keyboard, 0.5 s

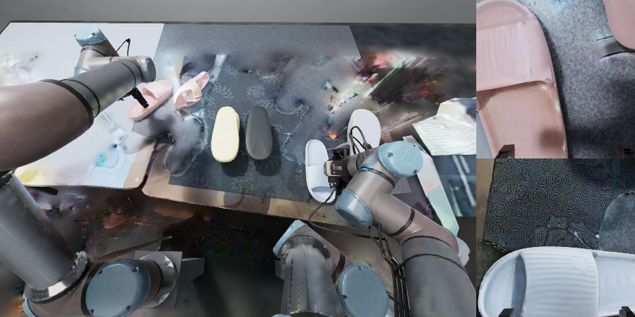R 332 657 257, 1 96 27, 0 -27 96, 87. L -435 674 612, 4 100 7, 66 2 -75, 87. Camera 764, 0 90 44, 100 0 0

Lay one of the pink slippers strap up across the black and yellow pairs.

R> x1 L> a23 f6 s8 q6 l1
